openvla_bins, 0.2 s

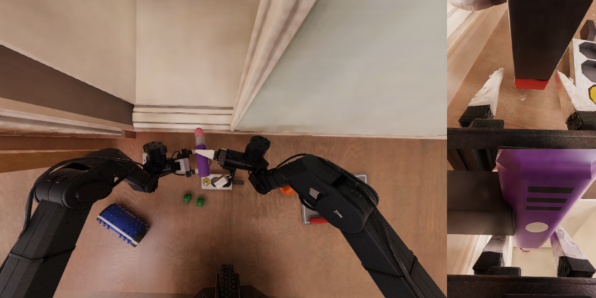R -74 6 446, -97 -24 0, 0 2 -100, 44. L -81 45 552, 94 -15 32, 15 99 3, 61. Camera 605, 0 3 -100

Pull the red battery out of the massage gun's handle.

128 129 128 128 128 128 0 130 128 128 127 128 128 51
